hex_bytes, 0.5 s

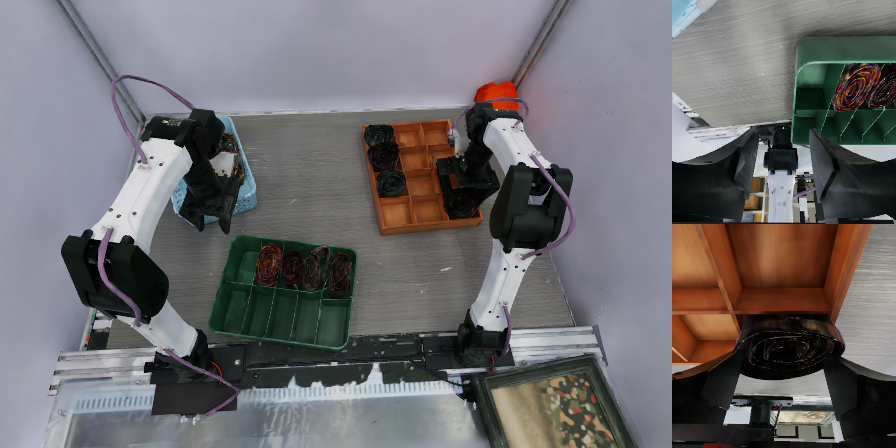R 341 810 493, 0 100 -1, 99 0 11, 87. L -261 699 357, 0 100 -2, 99 0 -14, 52. Camera 873, 1 89 46, 100 -1 0

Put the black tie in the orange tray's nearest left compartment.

8017FB7FB80080080000880080080080080080067A
